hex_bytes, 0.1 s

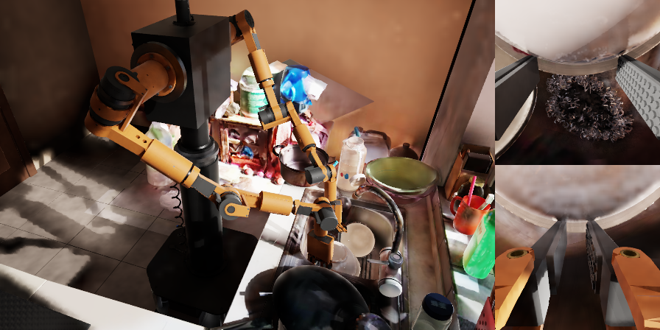R 258 1032 808, 9 100 -3, 77 -9 -63, 16. L 331 1042 975, 10 99 -12, -98 12 14, 63. Base. Camera 1105, 0 56 83, 100 0 0

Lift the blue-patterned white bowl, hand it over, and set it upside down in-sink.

8257FC8207F684B806C758147F982380780980C2DA800800800
